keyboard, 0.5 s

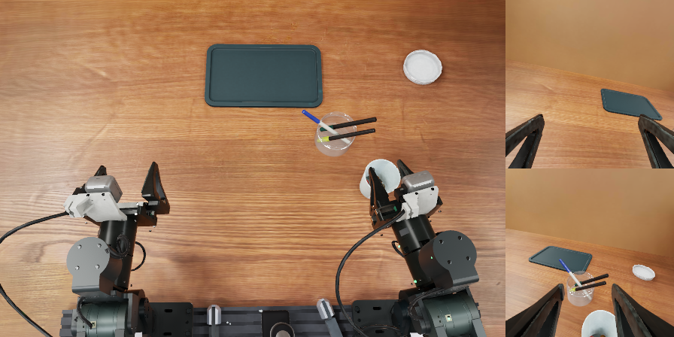R 226 692 234, -26 10 96, 96 -6 26, 43. L -210 690 232, 4 9 99, 97 -22 -1, 93. Camera 881, 0 95 32, 100 0 0

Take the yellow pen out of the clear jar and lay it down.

R> a9 f30 w12 k8 q3 l33 x19
